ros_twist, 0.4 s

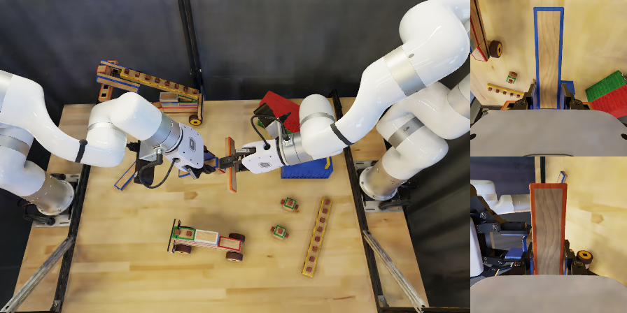R -2 -40 220, -1 90 -43, -1 -43 -90, 31. L 0 10 237, -1 -46 -89, 100 1 -2, 33. Camera -350 -63 988, 44 0 -90, -4 -100 -2

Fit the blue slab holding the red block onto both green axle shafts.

right_twist: {linear: {x: 0.000, y: 0.000, z: 0.001}, angular: {x: 0.00, y: 0.00, z: 0.00}}
right_gripper: {position: 0.020}
left_twist: {linear: {x: 0.000, y: 0.004, z: 0.000}, angular: {x: 0.01, y: 0.00, z: 0.00}}
left_gripper: {position: 0.046}
